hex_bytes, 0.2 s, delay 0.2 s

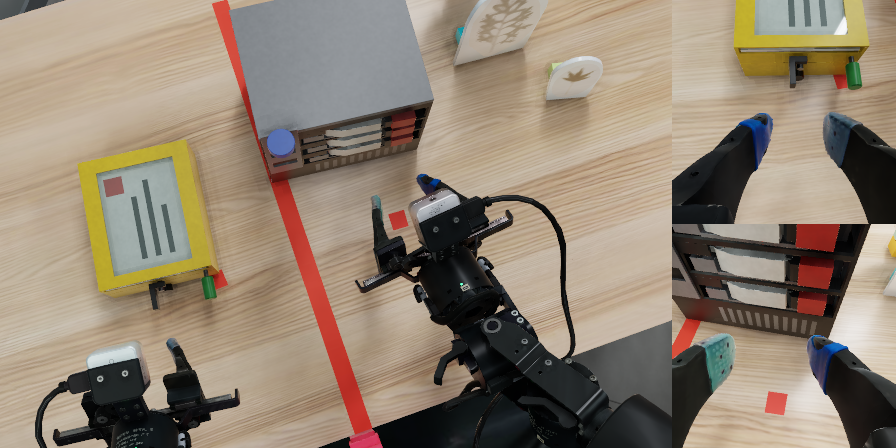R 66 734 200, -40 37 84, 91 0 42, 45. L -181 731 36, -16 64 75, 98 -1 22, 34. Camera 817, 0 98 22, 100 0 0

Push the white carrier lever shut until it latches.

done
